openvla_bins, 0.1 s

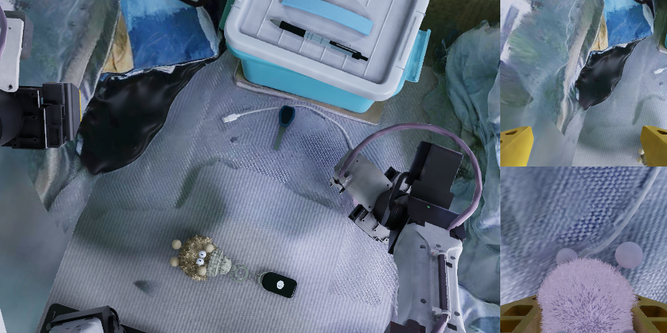R 192 50 944, -12 -11 99, 64 -77 -1, 42. L -248 -73 670, 2 -28 96, 100 4 -1, 74. Camera 954, 0 -23 -97

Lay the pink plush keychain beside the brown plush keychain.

128 128 128 128 128 128 76 128 128 128 128 128 128 201
